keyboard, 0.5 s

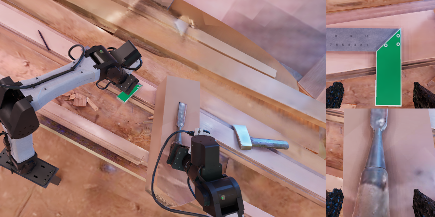R 233 658 158, 0 82 57, 98 12 -18, 72. L 39 748 433, 30 91 30, 81 -8 -58, 72. Camera 932, 23 89 40, 97 -25 0

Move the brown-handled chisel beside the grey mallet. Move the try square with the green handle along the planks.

R> x1 L> d16 f27 s5 k2 e1 j1 x4
